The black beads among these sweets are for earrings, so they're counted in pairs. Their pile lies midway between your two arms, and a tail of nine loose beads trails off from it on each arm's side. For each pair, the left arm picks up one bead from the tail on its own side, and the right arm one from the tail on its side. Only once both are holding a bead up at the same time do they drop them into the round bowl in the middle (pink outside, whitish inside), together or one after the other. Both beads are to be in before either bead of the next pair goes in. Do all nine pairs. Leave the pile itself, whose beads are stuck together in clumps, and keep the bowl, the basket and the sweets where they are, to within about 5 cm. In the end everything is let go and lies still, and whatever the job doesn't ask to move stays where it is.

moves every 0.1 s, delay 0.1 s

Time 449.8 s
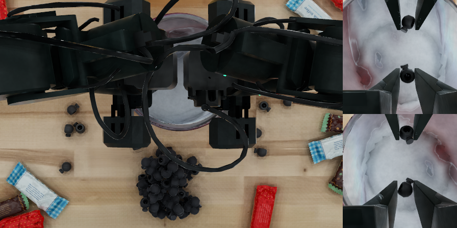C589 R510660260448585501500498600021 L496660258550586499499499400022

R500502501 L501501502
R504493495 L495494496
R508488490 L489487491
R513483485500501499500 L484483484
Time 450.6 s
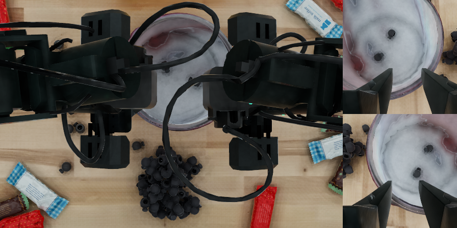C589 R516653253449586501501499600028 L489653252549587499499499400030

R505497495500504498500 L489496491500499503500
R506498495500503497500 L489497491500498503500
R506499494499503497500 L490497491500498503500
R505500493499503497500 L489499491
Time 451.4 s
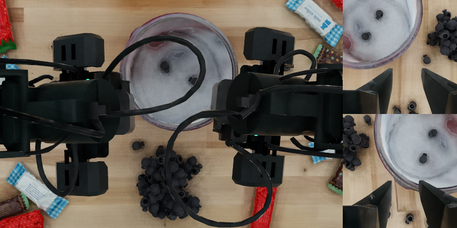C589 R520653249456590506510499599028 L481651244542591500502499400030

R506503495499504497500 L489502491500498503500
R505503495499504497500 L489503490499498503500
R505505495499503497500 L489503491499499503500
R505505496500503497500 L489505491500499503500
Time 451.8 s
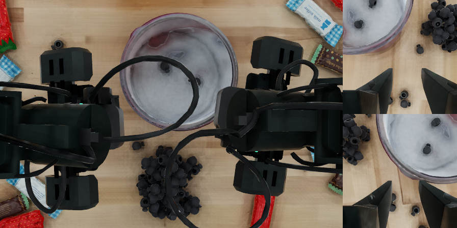C589 R522654247460592507515499599028 L477652240538592501504499400030

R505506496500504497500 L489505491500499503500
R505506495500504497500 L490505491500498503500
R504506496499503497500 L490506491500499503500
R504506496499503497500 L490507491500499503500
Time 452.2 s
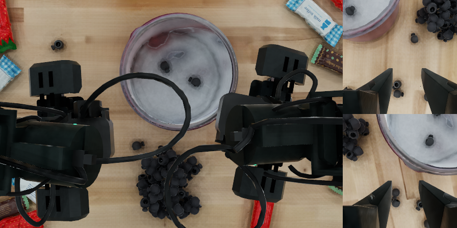C589 R524656245464593509520498598028 L473654237535594501505499400030

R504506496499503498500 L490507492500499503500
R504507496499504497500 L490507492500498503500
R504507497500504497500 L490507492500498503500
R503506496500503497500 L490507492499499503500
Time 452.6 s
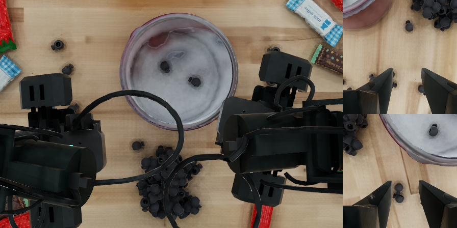C589 R526658244468594510524498597028 L469656233531595502507500400030

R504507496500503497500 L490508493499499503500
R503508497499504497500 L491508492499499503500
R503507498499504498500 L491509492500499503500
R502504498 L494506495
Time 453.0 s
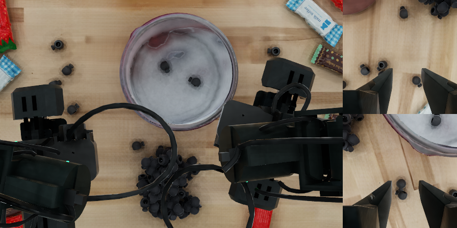C589 R527661242473596511529498596028 L466659230527596502508499400030

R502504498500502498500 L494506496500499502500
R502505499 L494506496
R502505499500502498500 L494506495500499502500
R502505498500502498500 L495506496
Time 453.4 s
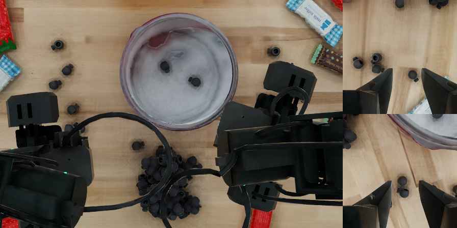C589 R528663242475596511531497595028 L463661228525597502509500400030

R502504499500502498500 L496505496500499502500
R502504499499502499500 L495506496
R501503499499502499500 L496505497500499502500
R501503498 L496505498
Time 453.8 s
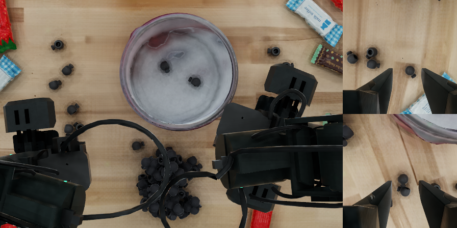C589 R529665241477597512534496594028 L461663227523597503510500401030

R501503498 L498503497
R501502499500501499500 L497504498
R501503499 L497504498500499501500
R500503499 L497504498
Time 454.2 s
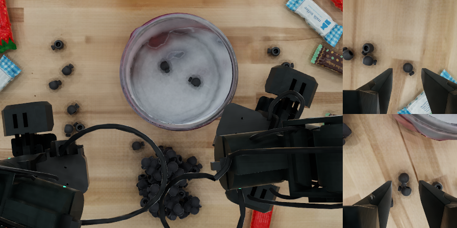C589 R529666241479597512535496594028 L460665226522598503511501401030

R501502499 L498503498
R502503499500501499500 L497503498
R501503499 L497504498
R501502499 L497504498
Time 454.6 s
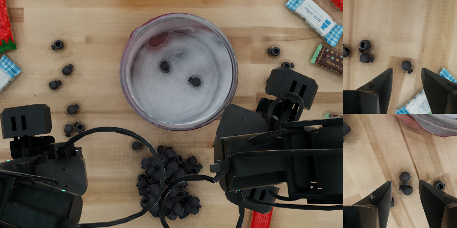C589 R530667240480597512536496593028 L459666225521598503511501401030

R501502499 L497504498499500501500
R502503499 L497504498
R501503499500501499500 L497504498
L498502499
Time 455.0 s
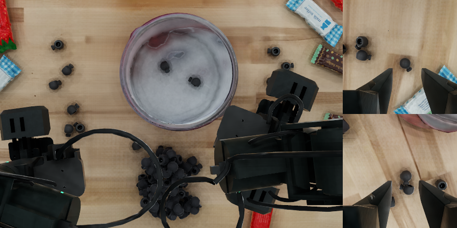C589 R530668240480597512536496593028 L458668224520598503511500401030

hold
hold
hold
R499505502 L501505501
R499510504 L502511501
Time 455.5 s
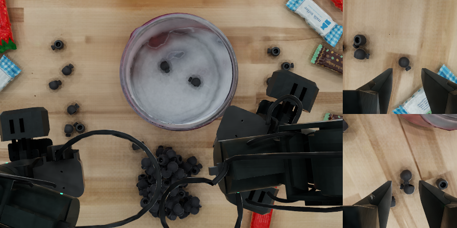C589 R530668240481597512537496593028 L458668224520598502511500401030

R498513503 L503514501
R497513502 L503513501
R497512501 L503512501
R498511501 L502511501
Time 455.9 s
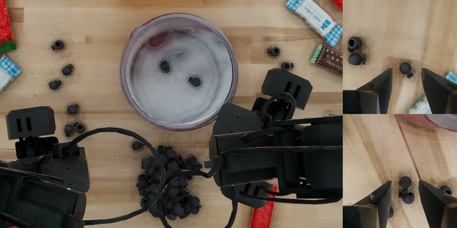C589 R529673241481597512538496593028 L459673224520598502512500401030

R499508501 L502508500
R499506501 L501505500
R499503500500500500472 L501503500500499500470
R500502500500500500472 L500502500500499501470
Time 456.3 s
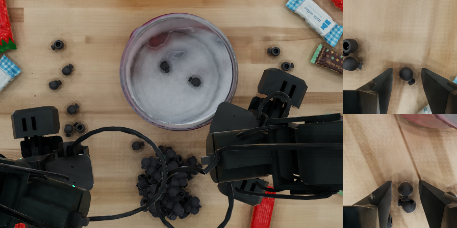C589 R529676241481597512538496593022 L460676225520598502512500401024

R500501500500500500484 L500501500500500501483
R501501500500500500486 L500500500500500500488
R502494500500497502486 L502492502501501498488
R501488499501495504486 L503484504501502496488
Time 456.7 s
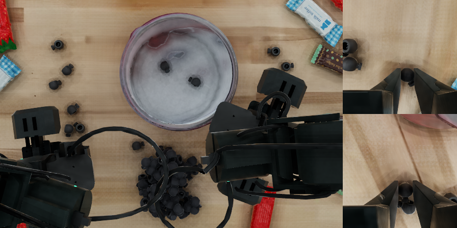C589 R529676241480597512537496593015 L460676225520598503512500401013

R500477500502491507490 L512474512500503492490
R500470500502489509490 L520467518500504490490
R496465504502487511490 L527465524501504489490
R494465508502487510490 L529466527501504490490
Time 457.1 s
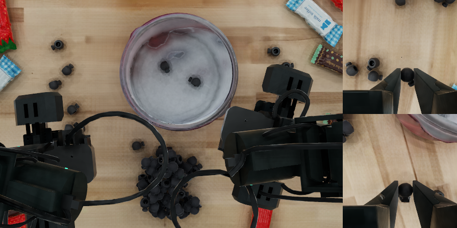C589 R528666241469594511525497597015 L466666230531595502508500400013

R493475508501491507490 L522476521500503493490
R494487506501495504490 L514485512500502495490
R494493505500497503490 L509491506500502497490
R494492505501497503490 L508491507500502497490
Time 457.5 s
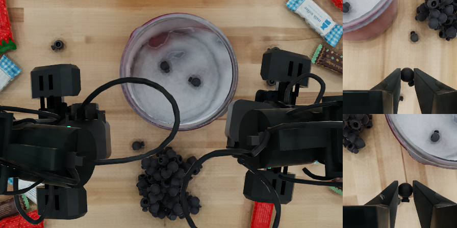C589 R526658244460591507515498599015 L473657237539592501504499400013

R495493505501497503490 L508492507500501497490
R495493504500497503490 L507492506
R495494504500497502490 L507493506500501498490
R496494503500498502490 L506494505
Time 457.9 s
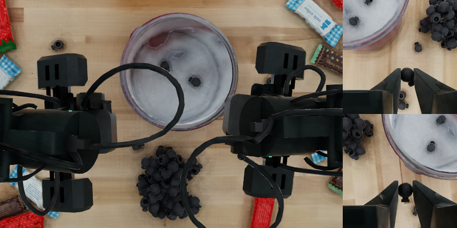C589 R524655246456590506511498599015 L477654240542591501503499400013

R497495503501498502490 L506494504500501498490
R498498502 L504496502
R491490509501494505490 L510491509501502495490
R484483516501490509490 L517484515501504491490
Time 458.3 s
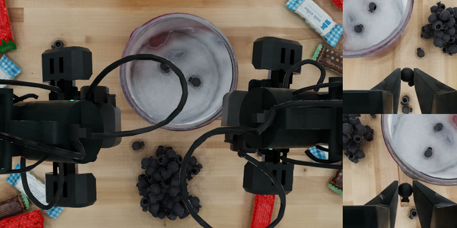C589 R522654247454589505508498600015 L479652242544590500502499400013

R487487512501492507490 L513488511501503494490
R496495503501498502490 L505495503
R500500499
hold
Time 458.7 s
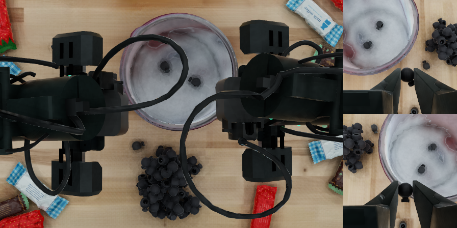C589 R518650251448585501499498600015 L483649245550587499499500400013

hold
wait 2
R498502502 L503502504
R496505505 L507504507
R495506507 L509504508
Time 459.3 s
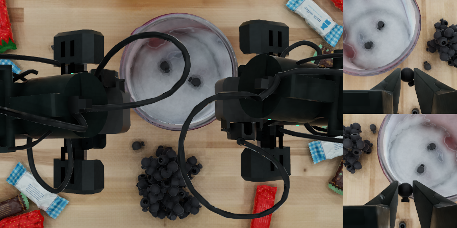C589 R518651251448585502500498600015 L483649246550587499499500400013

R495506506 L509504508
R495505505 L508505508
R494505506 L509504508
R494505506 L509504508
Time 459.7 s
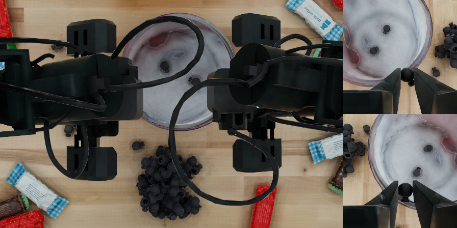C589 R516653254448585502500498600015 L487651249550587499499500400013

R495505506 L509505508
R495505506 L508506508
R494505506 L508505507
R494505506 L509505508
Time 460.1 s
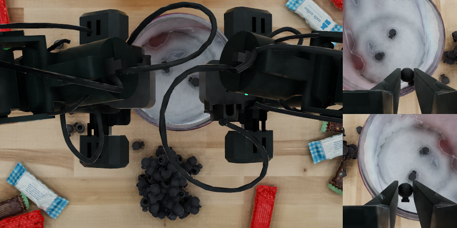C589 R514655256448585502500498600015 L490654253550587499499500400013

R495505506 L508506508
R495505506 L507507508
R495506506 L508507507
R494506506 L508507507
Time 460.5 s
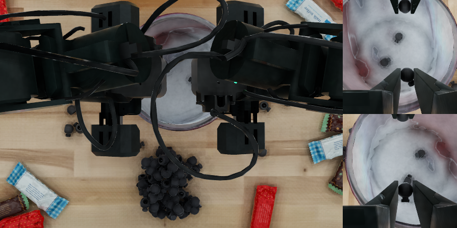C589 R512657258448585502500498600015 L493657256550587499499499400013

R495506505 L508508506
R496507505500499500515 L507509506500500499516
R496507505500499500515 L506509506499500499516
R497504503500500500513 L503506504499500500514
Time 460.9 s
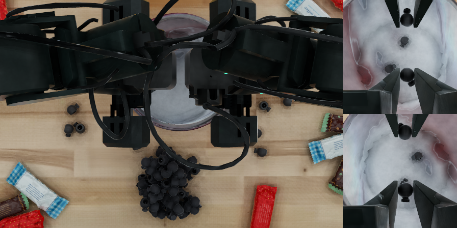C589 R510660260448585501500498600021 L496660258550586499499499400020

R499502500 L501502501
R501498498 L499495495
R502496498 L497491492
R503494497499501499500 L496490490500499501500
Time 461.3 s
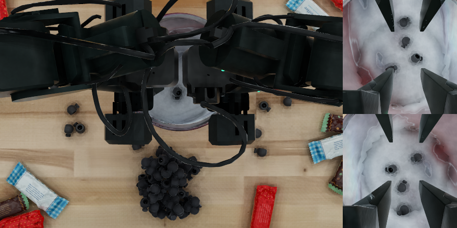C589 R510660260448585501499498600029 L496660258550586498499499400028

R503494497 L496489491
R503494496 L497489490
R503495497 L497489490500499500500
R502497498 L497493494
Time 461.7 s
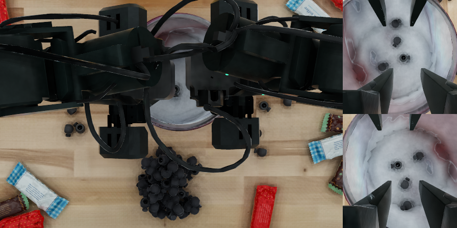C589 R511658259448586501500499600029 L495656254549587499500499400028

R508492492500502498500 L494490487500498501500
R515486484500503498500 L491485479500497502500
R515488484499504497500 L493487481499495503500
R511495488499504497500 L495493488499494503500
